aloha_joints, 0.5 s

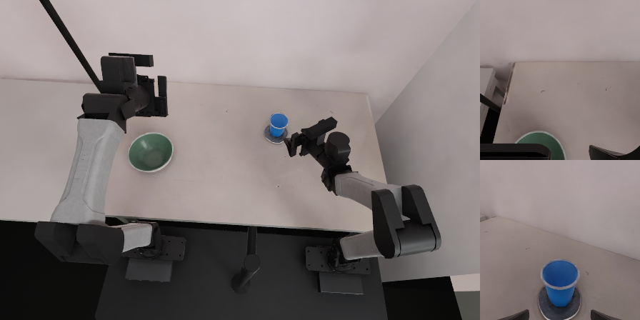R joints 13 86 30 42 -20 -4, 383 -146 102, 82 54 -21, 55 -84 -1, 74. L joints 1 74 82 -49 0 0, 336 291 272, 76 0 -65, 0 -100 0, 74. Camera -119 26 869, 46 1 -89, 6 -100 2
[0.012, 1.288, 1.440, -0.860, 0.007, -0.003, 0.99, 0.228, 1.494, 0.523, 0.738, -0.350, -0.073, 1.00]

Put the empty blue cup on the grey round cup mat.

[0.012, 1.288, 1.440, -0.860, 0.007, -0.003, 0.99, 0.223, 1.475, 0.516, 0.730, -0.366, -0.073, 1.00]
